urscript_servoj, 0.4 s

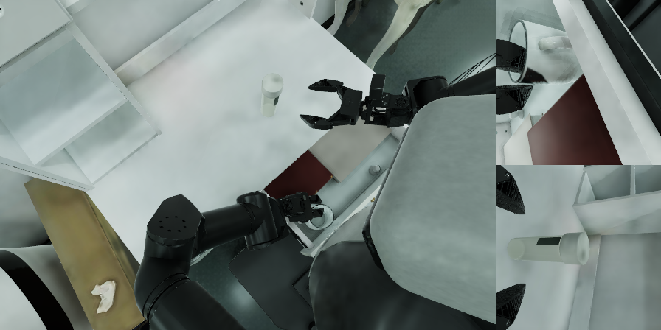R joints -21 -80 84 -110 -48 -37 -18, 381 -242 124, 82 47 -31, 50 -87 0, 91. L joints 110 167 45 -97 -140 -7 8, 113 -112 -59, -35 -57 -75, 83 -55 3, 13. Camera 195 137 865, 19 -17 -97, -67 -75 0
servoj([-0.3640, -1.3978, 1.4602, -1.9240, -0.8429, -0.6489, -0.3215]) # right
rq_move(3) # right
servoj([1.9247, 2.9227, 0.7834, -1.6916, -2.4454, -0.1185, 0.1368]) # left
rq_move(220) # left

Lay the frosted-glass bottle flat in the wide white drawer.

rq_move(1) # right
servoj([1.9427, 2.9008, 0.8050, -1.7003, -2.4603, -0.1328, 0.1375]) # left
rq_move(168) # left
